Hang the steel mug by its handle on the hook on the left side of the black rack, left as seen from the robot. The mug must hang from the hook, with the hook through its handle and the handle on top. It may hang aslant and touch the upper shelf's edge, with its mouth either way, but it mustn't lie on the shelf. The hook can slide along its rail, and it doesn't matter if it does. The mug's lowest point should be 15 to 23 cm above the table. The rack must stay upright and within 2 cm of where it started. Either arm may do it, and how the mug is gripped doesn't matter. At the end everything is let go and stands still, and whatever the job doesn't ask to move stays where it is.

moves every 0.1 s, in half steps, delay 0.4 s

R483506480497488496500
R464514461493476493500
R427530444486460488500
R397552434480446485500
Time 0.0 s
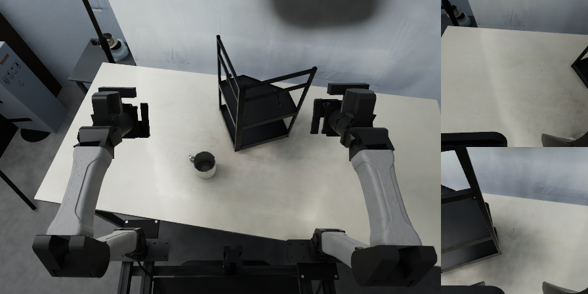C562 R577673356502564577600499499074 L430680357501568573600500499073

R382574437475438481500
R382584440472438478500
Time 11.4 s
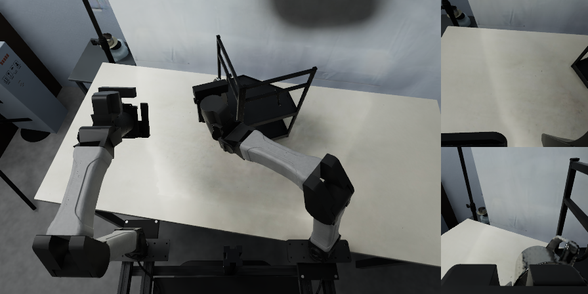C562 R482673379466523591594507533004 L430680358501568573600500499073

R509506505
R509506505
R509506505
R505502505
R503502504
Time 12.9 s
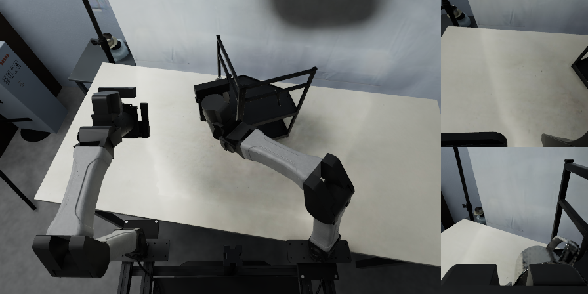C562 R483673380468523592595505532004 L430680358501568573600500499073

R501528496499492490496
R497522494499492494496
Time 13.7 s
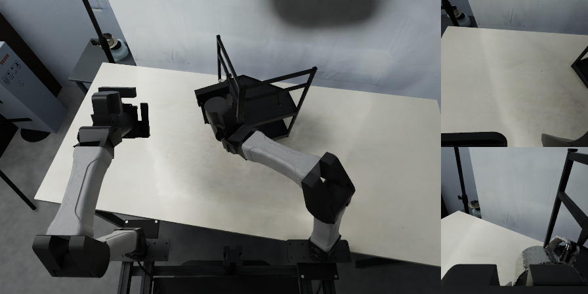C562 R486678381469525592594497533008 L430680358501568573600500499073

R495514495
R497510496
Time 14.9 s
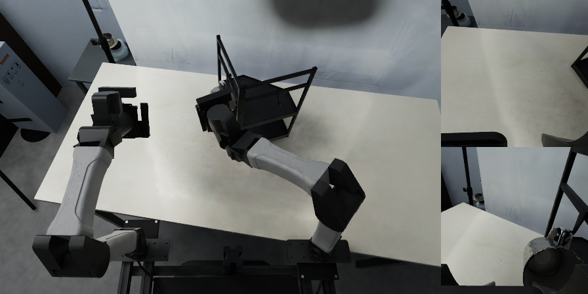C562 R488678373466528590593495537051 L430680358501568573600500499073

R504464469503506508500
R506466471503506508500
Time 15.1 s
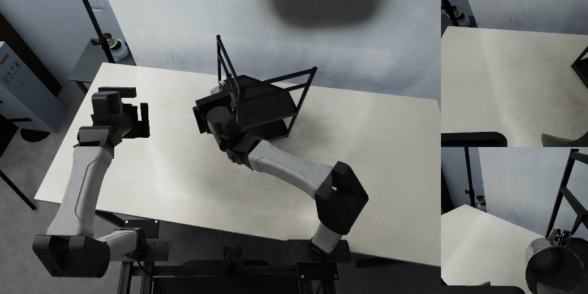C562 R487678370466528590593495537060 L430680358501568573600500499073

R504466471503506508500
R502468471503504506500
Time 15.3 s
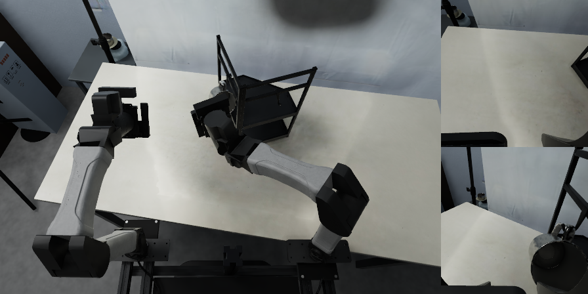C562 R486678368466529590593494537059 L430680358501568573600500499073

R502470473503504506500
R503472479503504506500
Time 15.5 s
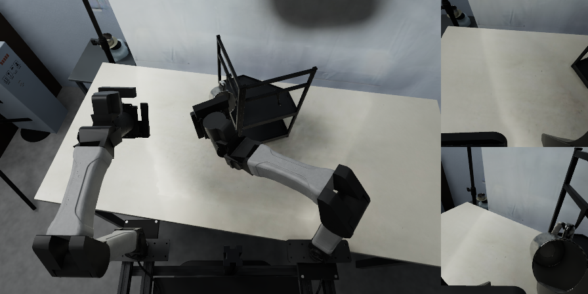C562 R486677366466529590593495537059 L430680358501568573600500499073

R506472485503506506500
R506472487503506506500
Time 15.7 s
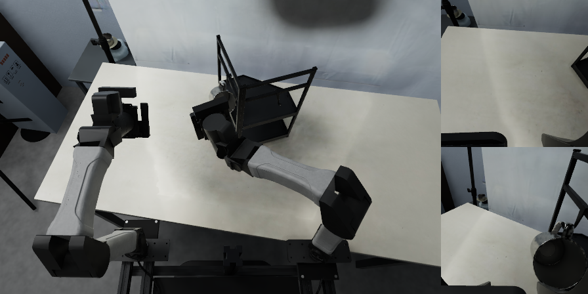C562 R486677365466528590593495537059 L430680358501568573600500499073

R506472487503504506500
R504470487505504507500
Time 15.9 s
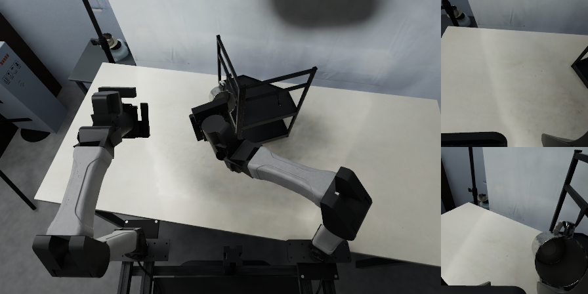C562 R486676364466528590593495537059 L430680358501568573600500499073

R503474490505502507500
R503484493
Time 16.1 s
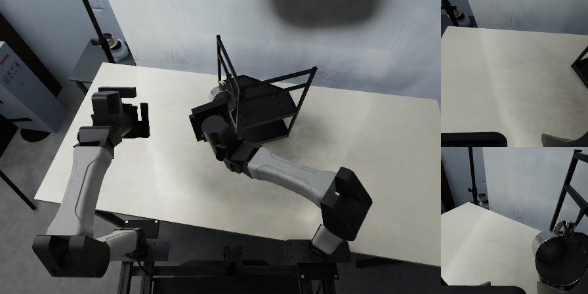C562 R486677364467529590593495536059 L430680358501568573600500499073

R502496500
hold
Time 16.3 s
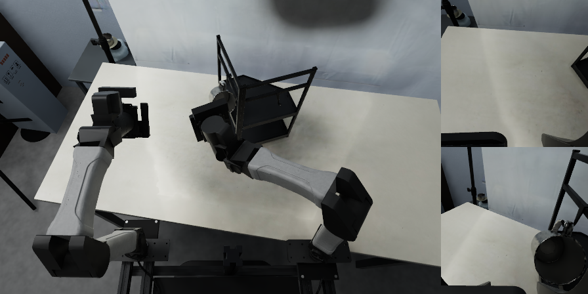C562 R486676363467528590593495536059 L430680358501568573600500499073

hold
hold
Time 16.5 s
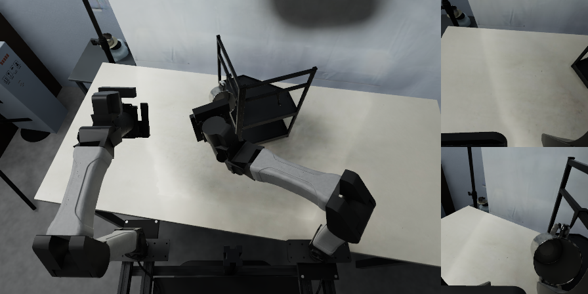C562 R486673362467526591594496535059 L430680358501568573600500499073

hold
hold
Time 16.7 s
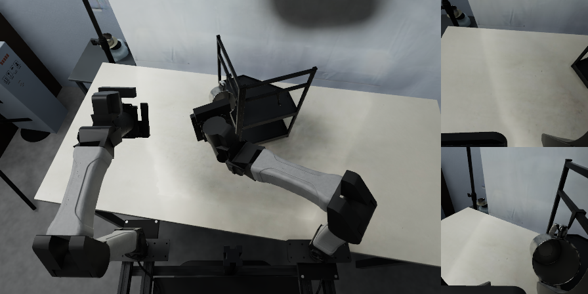C562 R487673362467526591594497535059 L430680358501568573600500499073

hold
hold
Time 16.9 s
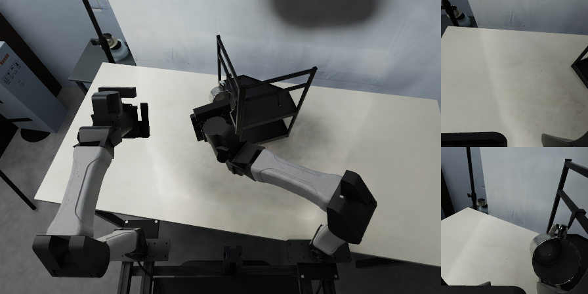C562 R487673362467526591594497535059 L430680358501568573600500499073

hold
hold
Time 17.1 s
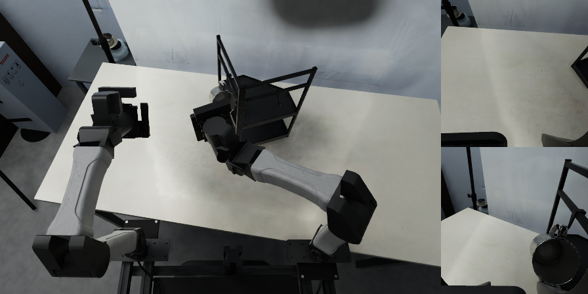C562 R487673362467526591594497535059 L430680358501568573600500499073

hold
hold
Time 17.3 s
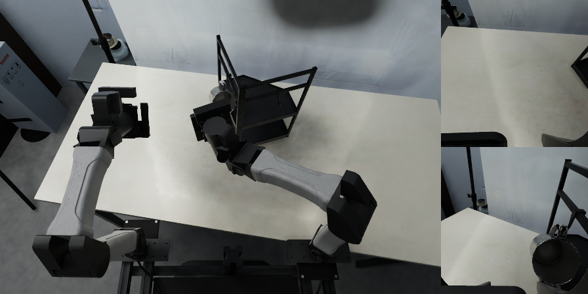C562 R487673362467526591594497535059 L430680358501568573600500499073

hold
hold
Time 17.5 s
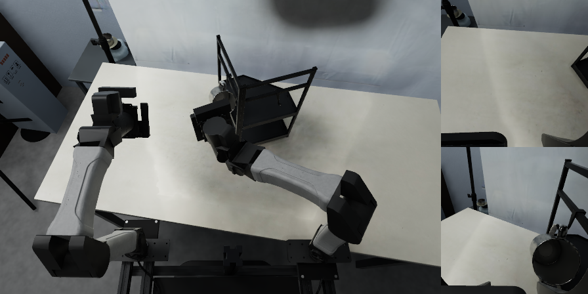C562 R487673362467526591594497535059 L430680358501568573600500499073

hold
hold
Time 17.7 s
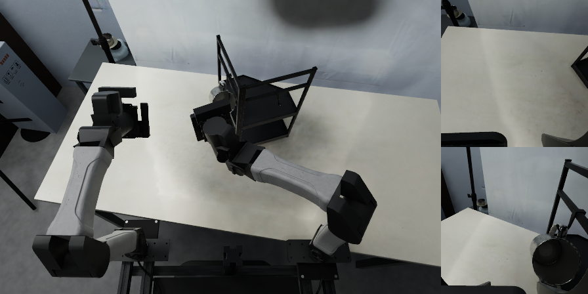C562 R487673362467526591594497535059 L430680358501568573600500499073

done
